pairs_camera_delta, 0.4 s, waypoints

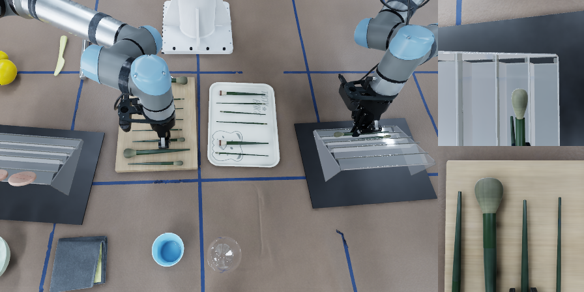R -158 -21 846, -7 41 91, -7 -91 41, 19. L 418 -42 861, -3 63 78, -11 -78 62, 9. Camera 808, 6 -41 -91

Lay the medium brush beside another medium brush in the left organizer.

R: position x=+3 y=+0 z=+3 rotation rx=+0.5 ry=+0.2 rz=+0.6 grip=-2 | L: position x=-1 y=+2 z=+4 rotation rx=-0.4 ry=-0.1 rz=+0.1 grip=+14
